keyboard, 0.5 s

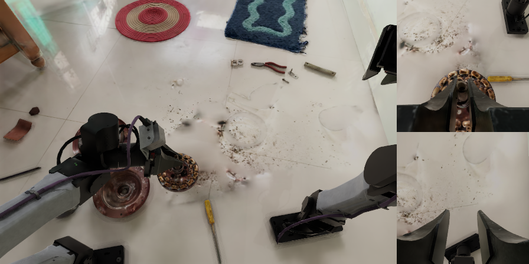R 436 384 402, 21 83 52, 92 1 -39, 38. L -53 527 246, 95 25 18, 20 -3 -98, 14. Camera 704, 0 85 53, 100 0 0

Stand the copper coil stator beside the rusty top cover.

L> a4 f64 s1 k3 q1 j2 x14
